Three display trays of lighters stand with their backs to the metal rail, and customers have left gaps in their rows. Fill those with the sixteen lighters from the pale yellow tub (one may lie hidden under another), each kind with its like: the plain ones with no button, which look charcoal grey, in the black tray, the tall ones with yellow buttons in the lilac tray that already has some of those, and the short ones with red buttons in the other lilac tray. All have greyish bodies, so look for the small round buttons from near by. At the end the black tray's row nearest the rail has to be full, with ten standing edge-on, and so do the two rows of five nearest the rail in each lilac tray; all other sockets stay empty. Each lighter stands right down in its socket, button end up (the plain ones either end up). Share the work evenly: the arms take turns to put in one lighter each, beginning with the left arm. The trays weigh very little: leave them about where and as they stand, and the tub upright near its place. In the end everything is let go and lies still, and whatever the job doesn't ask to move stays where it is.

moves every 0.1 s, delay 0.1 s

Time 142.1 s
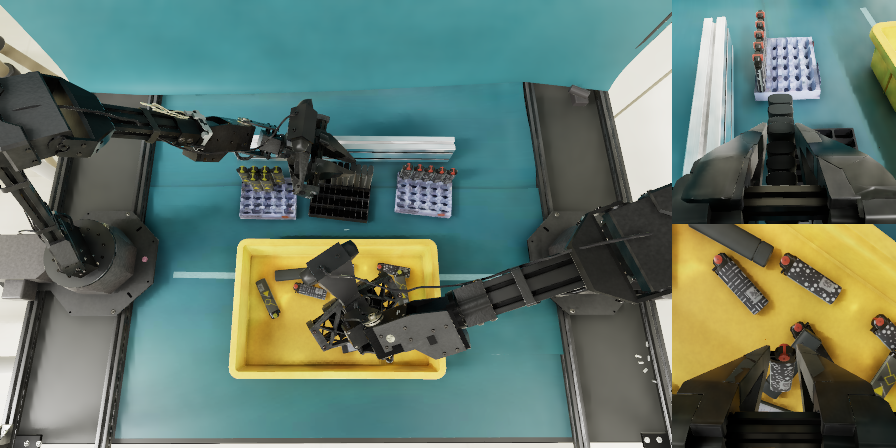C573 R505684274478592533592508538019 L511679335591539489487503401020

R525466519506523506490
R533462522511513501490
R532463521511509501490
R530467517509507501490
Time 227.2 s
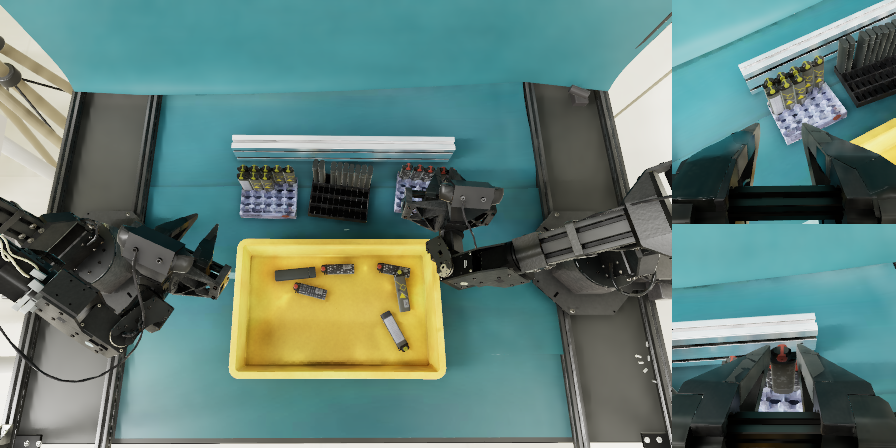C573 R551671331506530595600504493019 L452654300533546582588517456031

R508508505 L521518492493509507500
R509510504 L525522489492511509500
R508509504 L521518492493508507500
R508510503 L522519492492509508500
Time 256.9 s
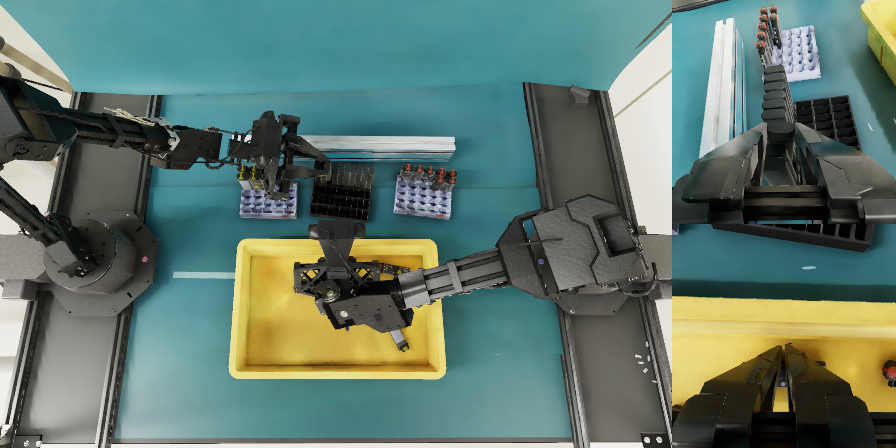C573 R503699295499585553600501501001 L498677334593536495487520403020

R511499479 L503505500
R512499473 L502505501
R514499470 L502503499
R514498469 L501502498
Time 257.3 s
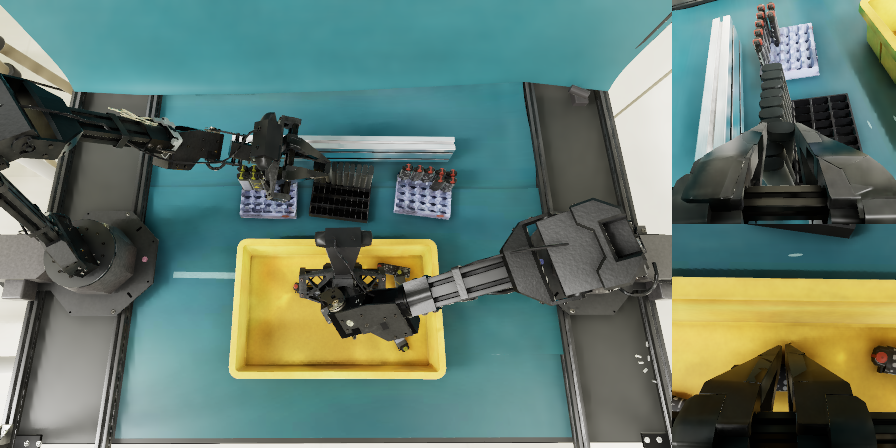C573 R505699291499584555600501500001 L498678334593536494487519403020

R514498469 L501503497
R514498469 L501503495
R510499477 L500502496498500502490
R506498484 L500502496497500502490
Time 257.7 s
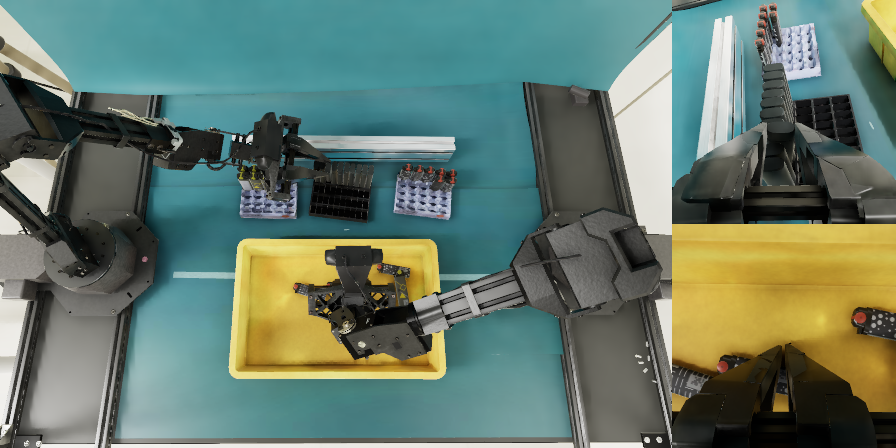C573 R509699284499584555600501501001 L498678335593535495487519403020

R504496489 L501502498495500502490
R504494490 L501501500493500502490
R504480487 L502501502493501502490
R502466484 L503498504495501501490
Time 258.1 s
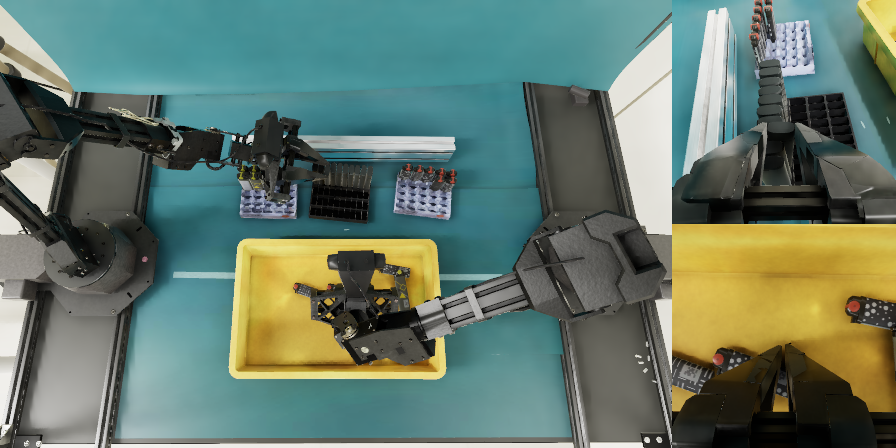C573 R511699282500584554600500500001 L498679334592538492487511402020

R500455483499499502531 L503497506495500500490
R497452483498499503531 L504497506496500500490
R496461486498499503518 L504497506497500500490
R493473490494497499500 L504497506497500500490
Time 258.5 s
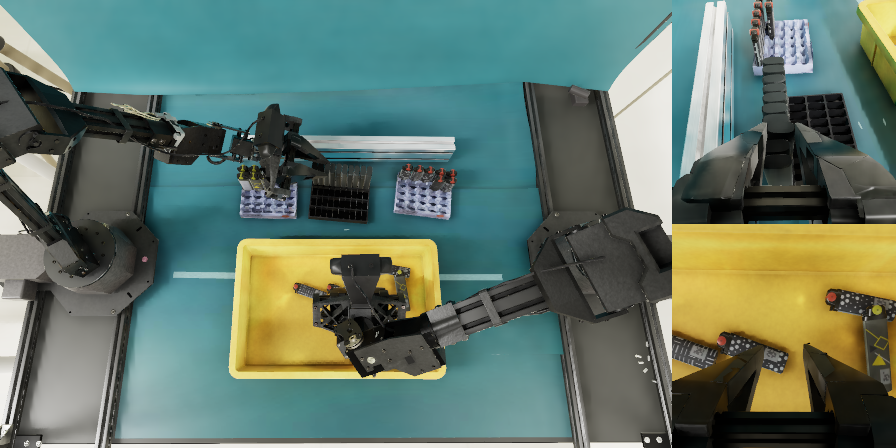C573 R512688279501584554600499500031 L498680335592538489486506401020

R491482493490495496500 L504496508496500500490
R486487495486494494500 L503497507
R482490499485496493500 L502497505
R486494500489498495500 L502497504
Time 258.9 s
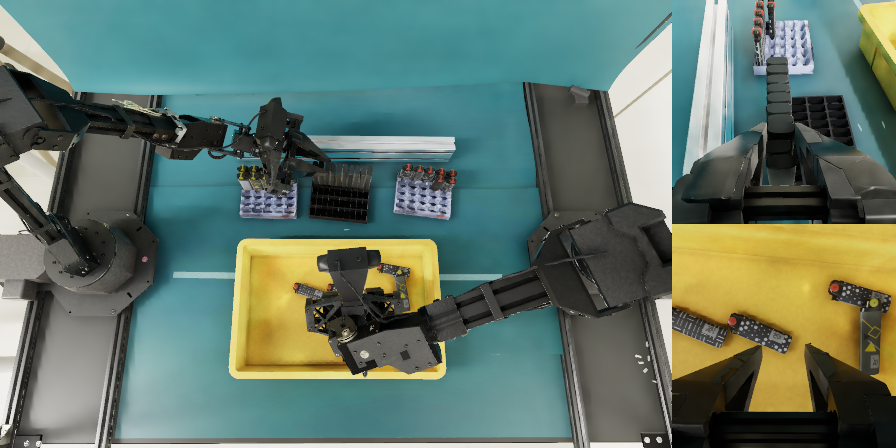C573 R509684277504589545599492507031 L498679336592538488486502401020

R488498500490498495500 L503497504
R488498496490496495500 L503496503
R488498497490496495500 L502497504
R491497498493498497500 L502497503
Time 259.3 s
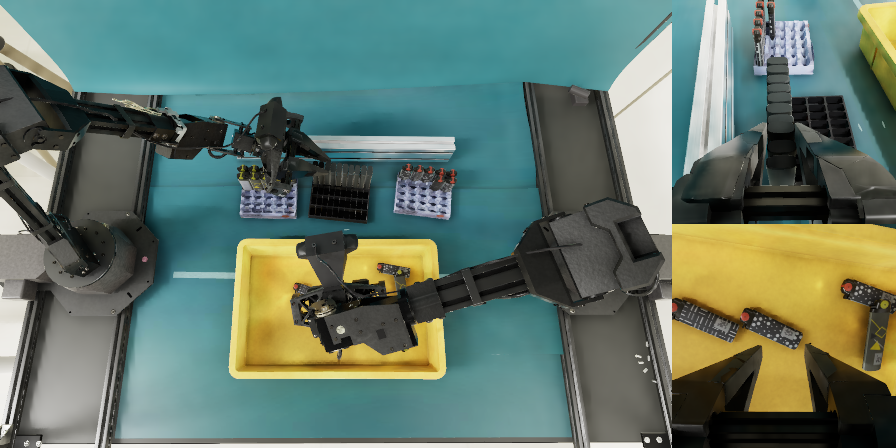C573 R506684277510593534598485512031 L498679336592538488486502401020

R491498499491498496500 L502498502
R490498498488496494500 L501499501
R492498498490497495500
R494497499489497494500
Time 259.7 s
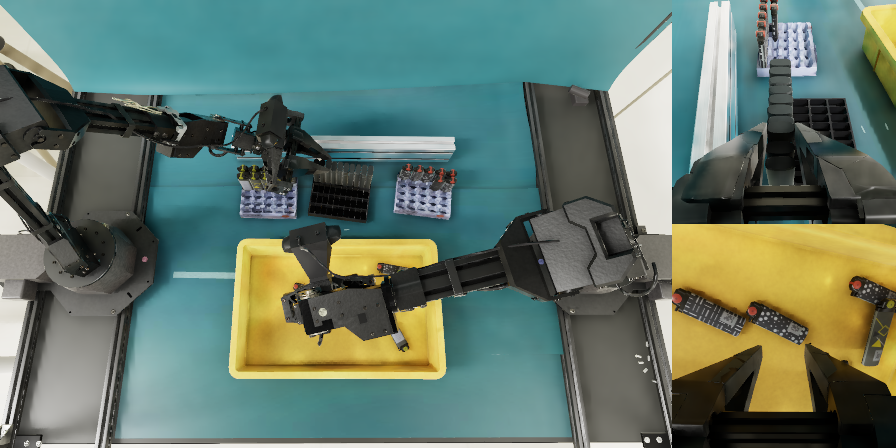C573 R503685277517596524596478518031 L499679337592538488486502401020

R494497497486495492500
R495496496484474491500
R496496497484454492500
R496495496483443493500
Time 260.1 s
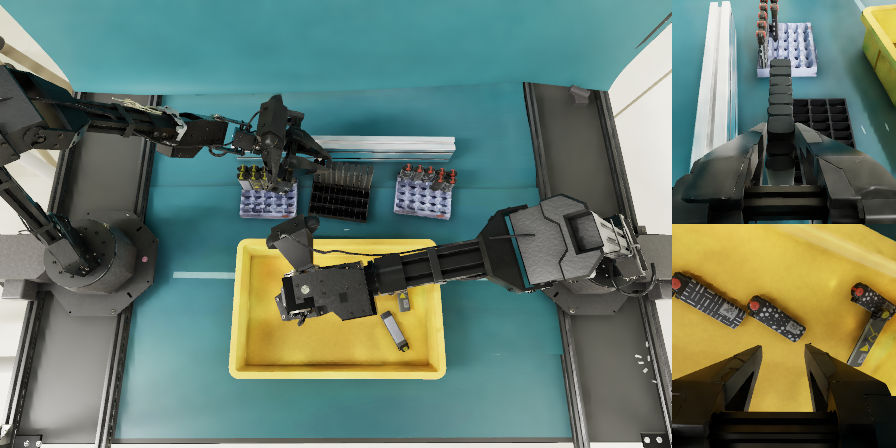C573 R503686278524596514582472549031 L499679337592538488486502401020

R496495495483440494500
R497495495483440494500
R497495494483440494500
R498495493484461494500
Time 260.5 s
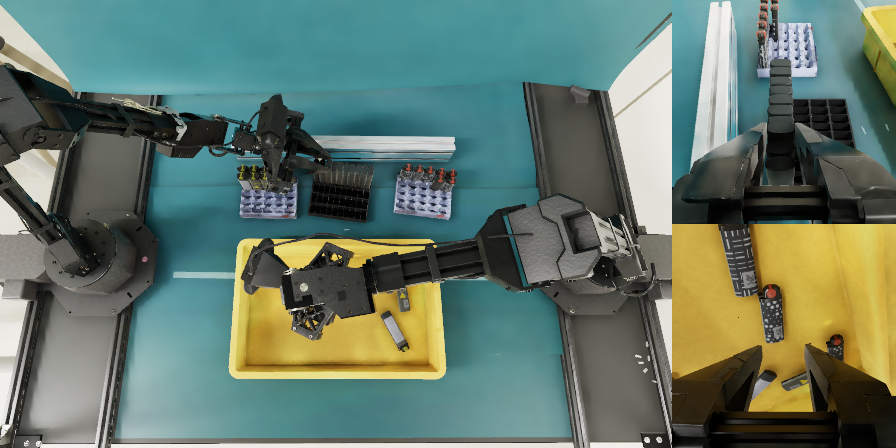C573 R503686278525596513529479593031 L499679337592538488486502401020

R499495493485482494500
R498495493486492493500
R497495497487495493500
R497495499491497496500
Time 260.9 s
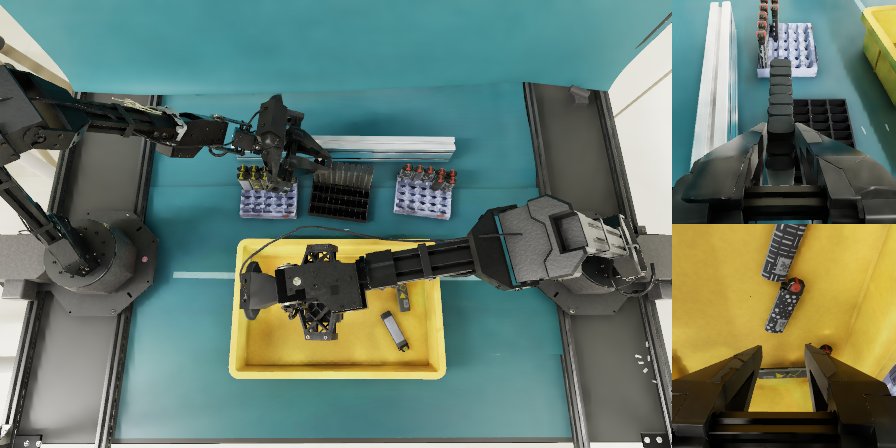C573 R503686277532594505501494600031 L499679337592538488486502401020

R497495497495499500500
R496494495497499502500
R496495495498499502500
R496494495498499502500
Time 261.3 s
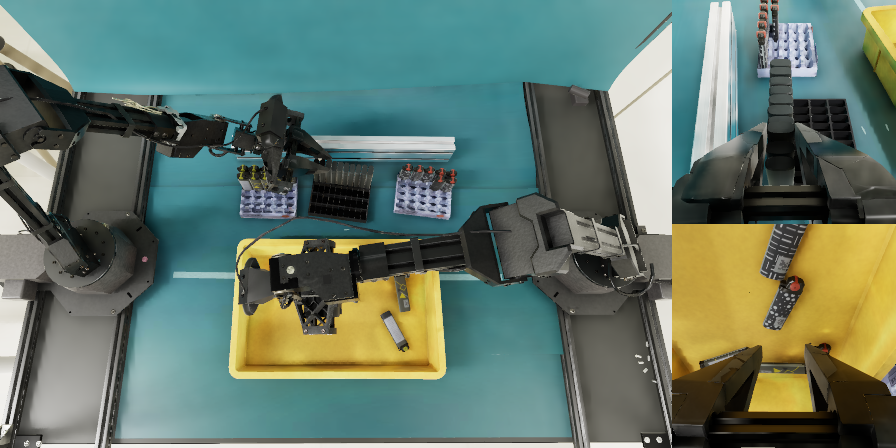C573 R503686278536593502500498600031 L499679337592538488486502401020

R496494495498499502500
R497496496
R499497497
R500498498
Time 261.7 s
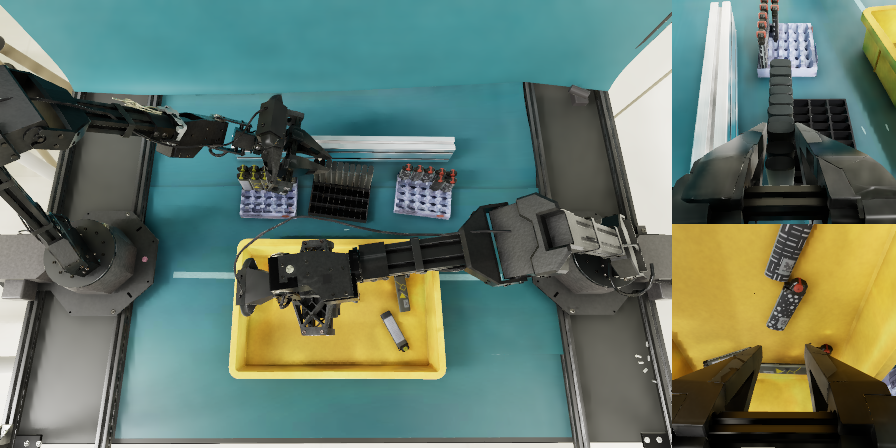C573 R502685277534594500500500600031 L499679337592538488486502401020

hold
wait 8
L500500500500500500514
L500499500500500500513
L500499500500500500510
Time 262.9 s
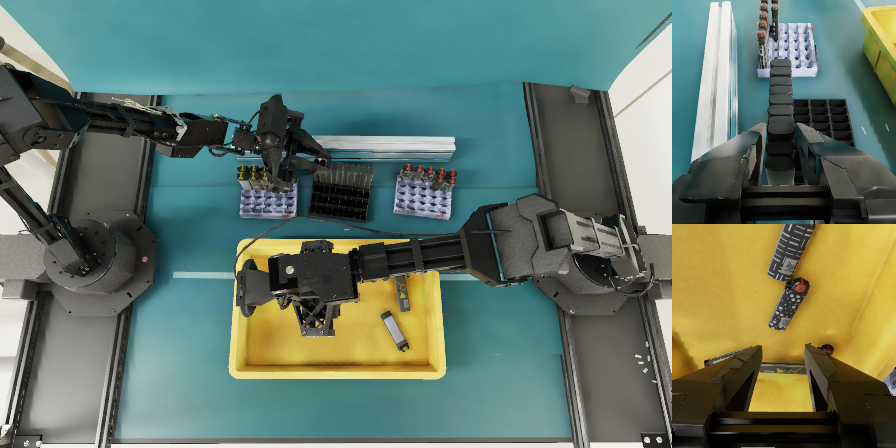C573 R503685277534594500500500600031 L499679337592538488487502401026

L501498500
L495494497500499504500
L489489496501499507500
L480481489502499509500
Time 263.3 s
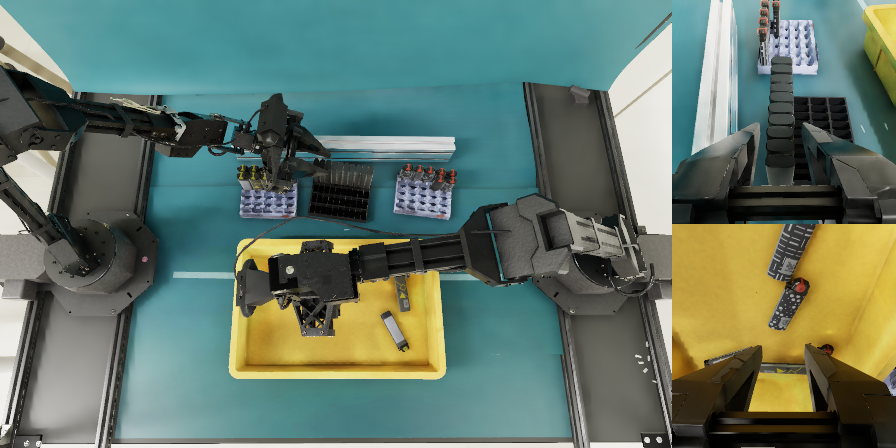C573 R503685277534594500500500600031 L498678337591540489488500401031

L472480482502499510500
L469480480502500509500
L468482479502500509500
L466483479502500508500
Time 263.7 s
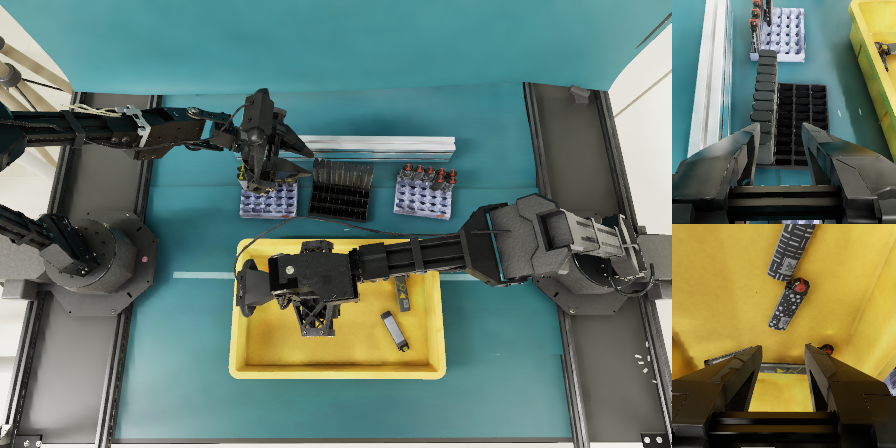C573 R503685277534594500500500600031 L488670332586551491491499400031

L470487481502500507500
L470488481502501507500
L468489480502500508500
L476492484502501506500
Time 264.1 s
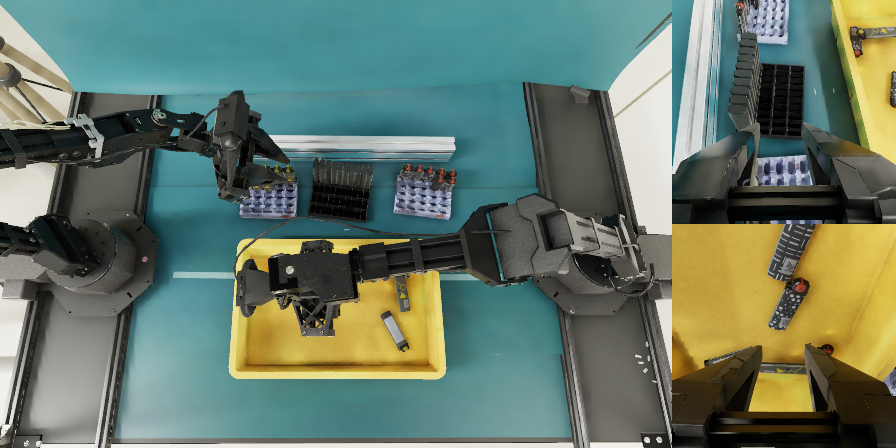C573 R503685277534594500500500600031 L478663325582557493492498400031

L475493484502501507500
L471492482502500508500
L478494486502500506500
L477495486502501506500
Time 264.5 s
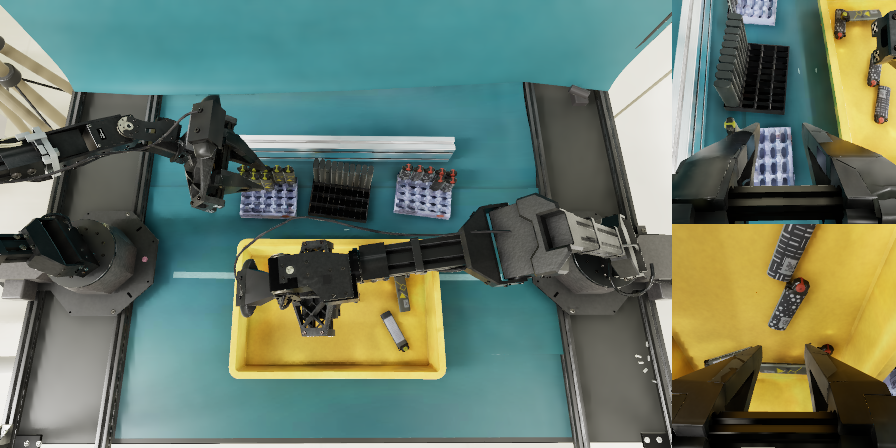C573 R503685277534594500500500600031 L470659321578562494493499400031

L472494484501500508500
L478495487501500506500
L477495486502501507500
L472494484501500509500
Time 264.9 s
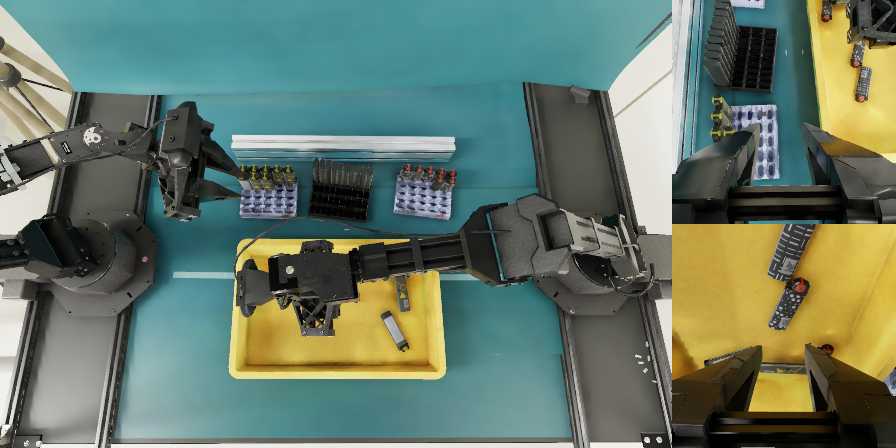C573 R503685277534594500500500600031 L461654315574568495494499400031

L475495486501500508500
R494502500500506502500 L475494486502499509500
R488504502500512505500 L472492484501499511500
R488506502500512504500 L477492487502500510500
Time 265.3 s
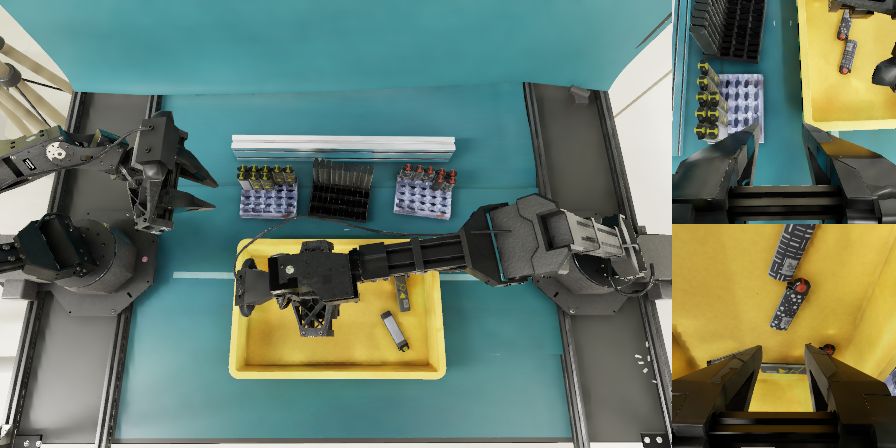C573 R502685276533594499503500600031 L452652310567574496496498400031

R485509504501514505500 L478493489502499513500
R483512505501517505500 L477494488502498517500
R480516505501519506500 L484498491503498519500
R480520505501520505500 L492501496503499519500
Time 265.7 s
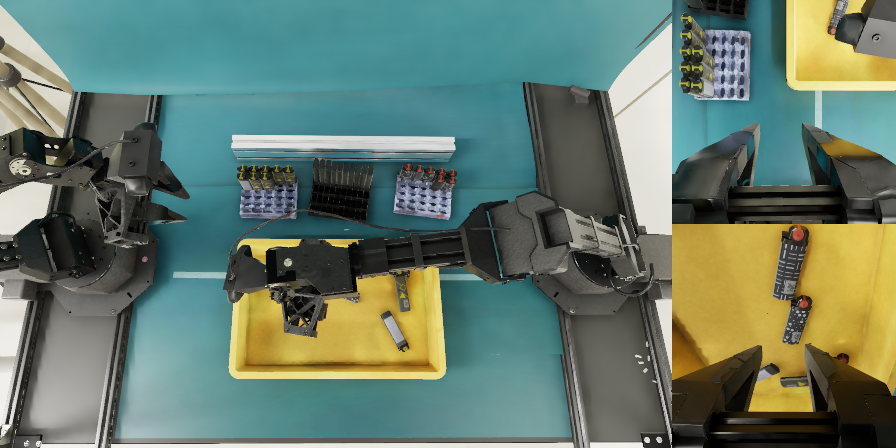C573 R496684276523597495520500598031 L443649304553585498500498400031

R488519505500513502500 L499502501503499512500
R495515504500506500500 L502501503502500506500
R499514504500503498500 L504501503
R500514503 L505500503
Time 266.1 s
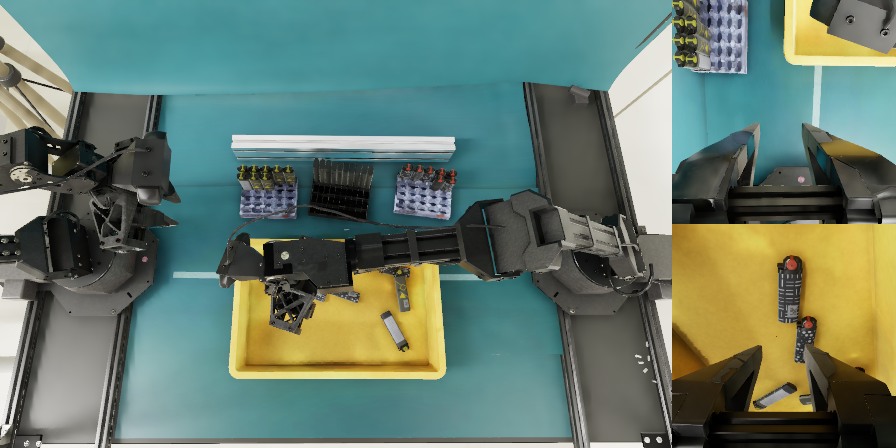C573 R492685276517598492532502595031 L441649303542591500501499400031

R501524503 L505500503
R501530503 L505500503
R502531504 L504500502
R503529504 L502500501
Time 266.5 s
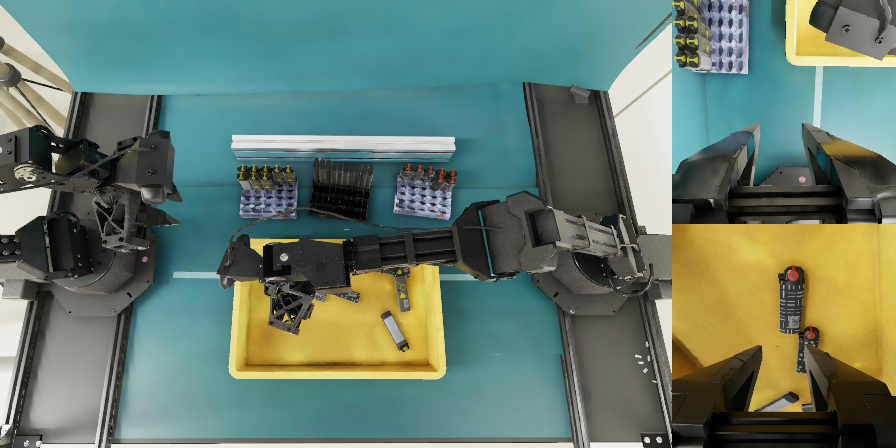C573 R491689276517598492533502594031 L441650303541591500501500400031

R503526503
R503523503
R504521503
R504521503
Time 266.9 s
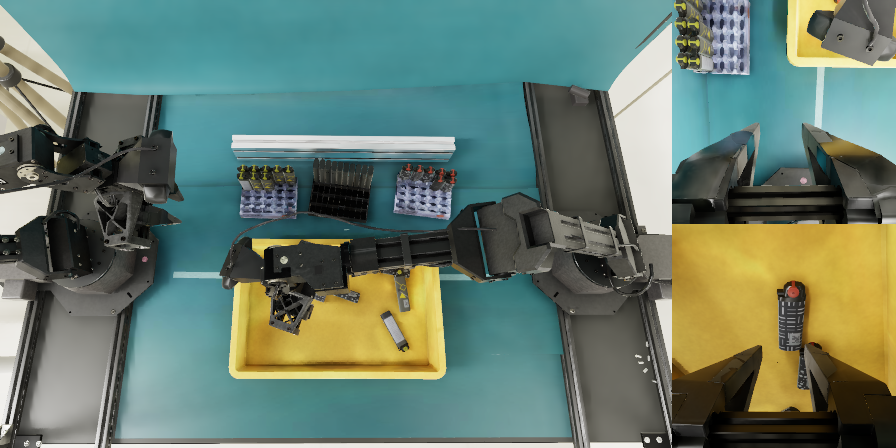C573 R491694276517598492534502594031 L442650304541591500501500400031

R504520503
R505521503
R505518503
R504515503
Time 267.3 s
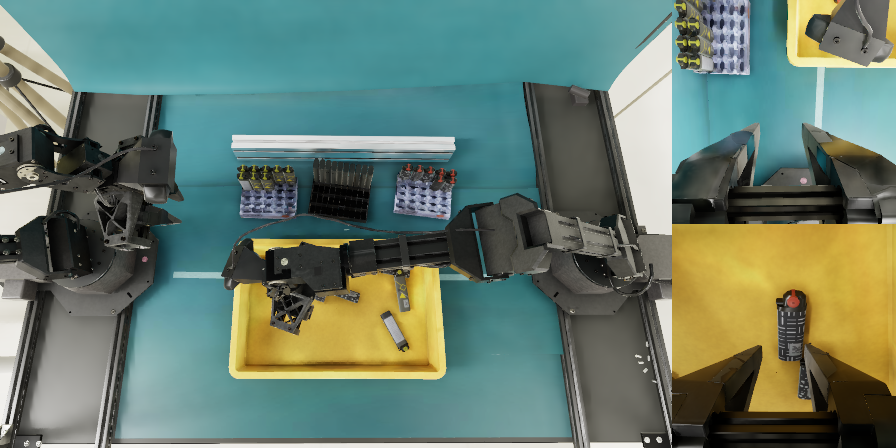C573 R491696276517598492534502594031 L442650304541591500501500400031

R504513503
R504512503
R504511503
R504511503
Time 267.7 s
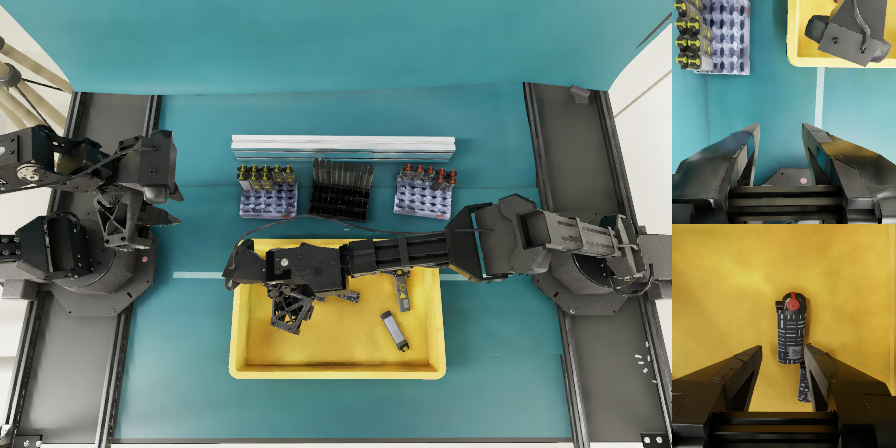C573 R491698276517598492534502594031 L442650304541591500501500400031

R503509503
R502505501
R501502500
R501502499
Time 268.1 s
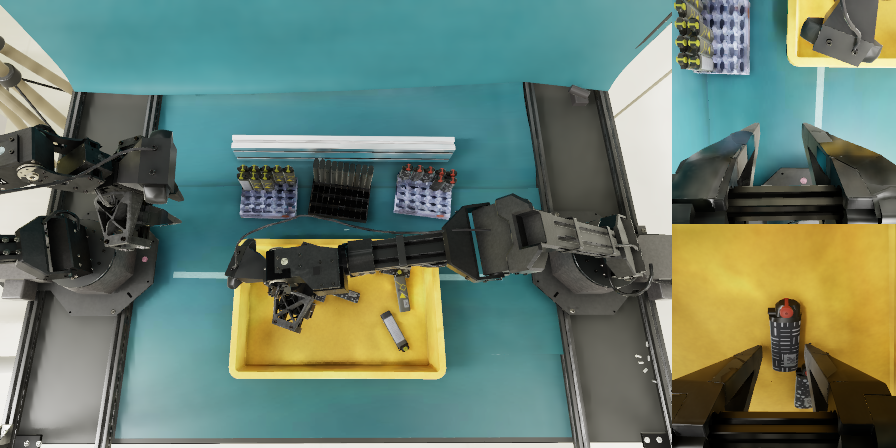C573 R492700277519598492535501594031 L442650304541591500501500400031

hold
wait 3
R500501500500500500476
R500501500500500500476
R500501499500500500487
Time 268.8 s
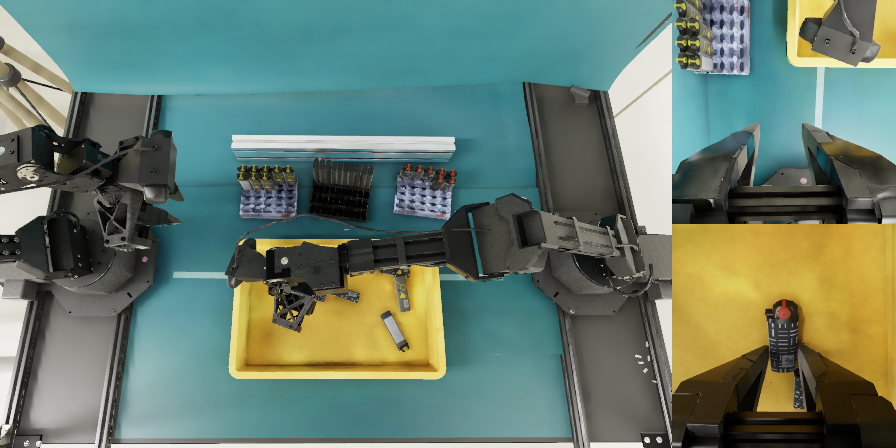C573 R492700277519598492535501594019 L442650304541591500501500400031

R500501498500500500490
R501501499500500500490
R501501499500500500490
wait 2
R500488499
R500477499
R511478491
R518480483
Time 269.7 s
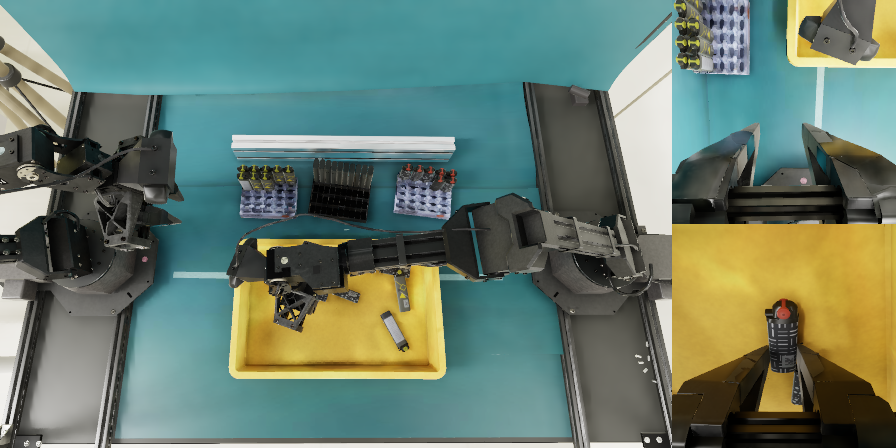C573 R494699277522597492535500594019 L442650304541591500501500400032

R523481476500500504490
R526482471500499504490
R527484472500499503490
R527485474500500503490
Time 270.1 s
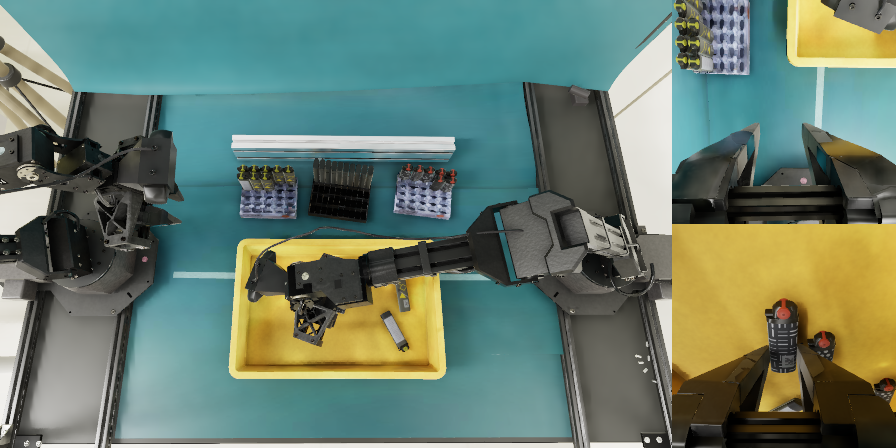C573 R504698269522597493534500594019 L442650304541591500501500400032

R516487484500500503490
R506488492500500503490
R499494498
R497498500500501503490
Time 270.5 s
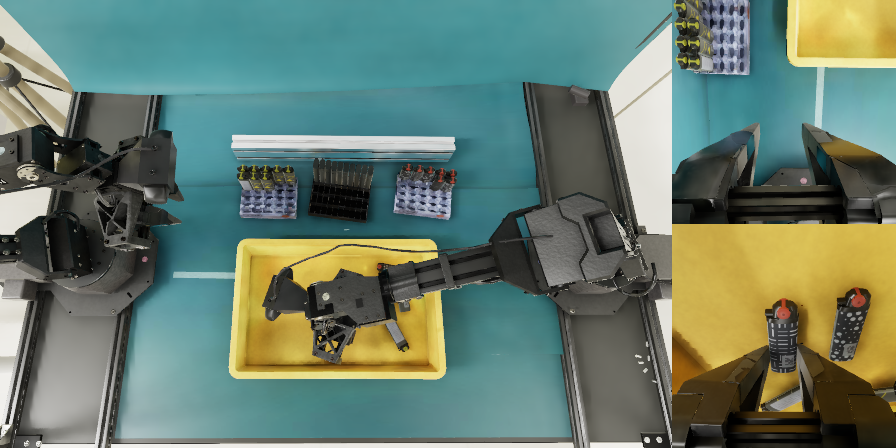C573 R509698265521597493533500594019 L442650304541591500501500400032

R497500500
R497501500
R498499500500501501514
R498497500500501501514
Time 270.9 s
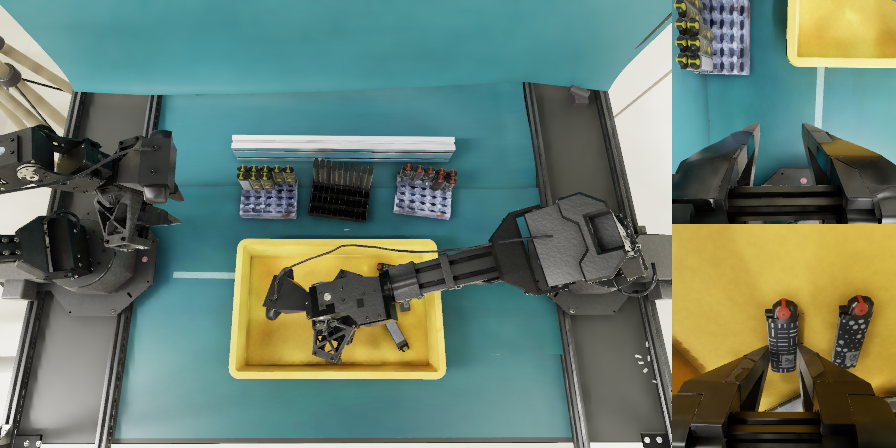C573 R508699265520598493533500594020 L442650304541591500501500400032

R499497500500501501510
R499497500
R499497501
R499496501
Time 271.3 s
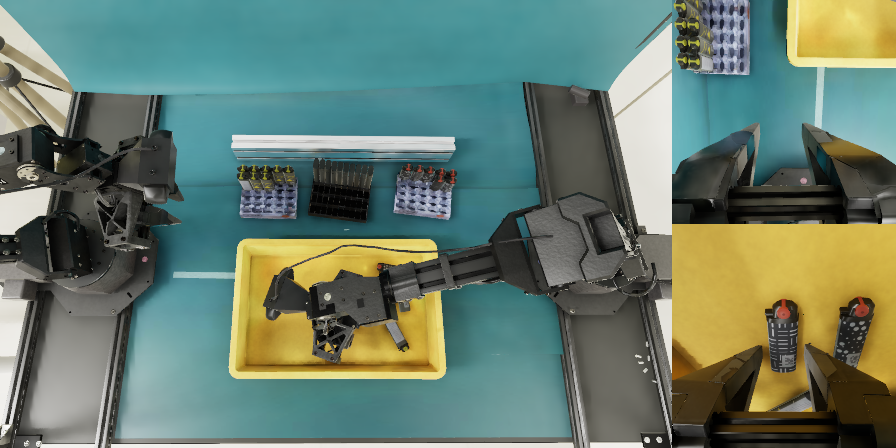C573 R508700265519598493533501594031 L442650304541591500501500400032

R499497501
R499497501
R499497500
R499489500
R499482500
R490478504498500498500
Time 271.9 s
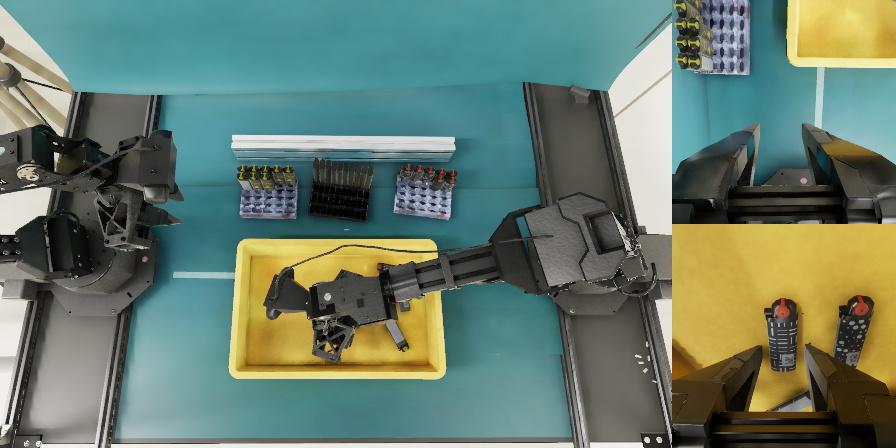C573 R509699265520598493534500594031 L442650304541591500501500400032

R481478506497500496500
R478483508497500495500
R485494508499499496500
R487498505499499496500
